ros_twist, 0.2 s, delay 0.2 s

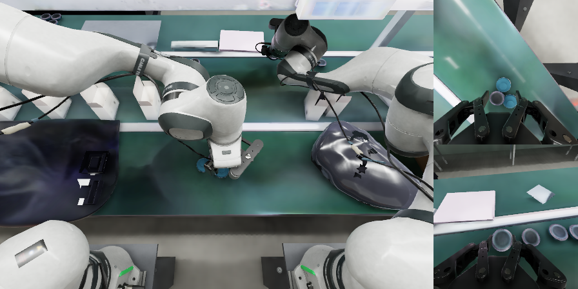R 878 -276 52, 60 -9 -79, -15 -99 0, 53. L 315 -18 81, -1 -1 -100, -76 64 0, 70. Camera 62 3 704, 46 -1 -89, -1 -100 0

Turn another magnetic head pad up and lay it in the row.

right_twist: {linear: {x: 0.000, y: 0.000, z: -0.004}, angular: {x: 0.00, y: 0.00, z: 0.00}}
right_gripper: {position: 0.013}
left_twist: {linear: {x: 0.000, y: 0.000, z: 0.000}, angular: {x: 0.00, y: 0.00, z: 0.00}}
left_gripper: {position: 0.070}
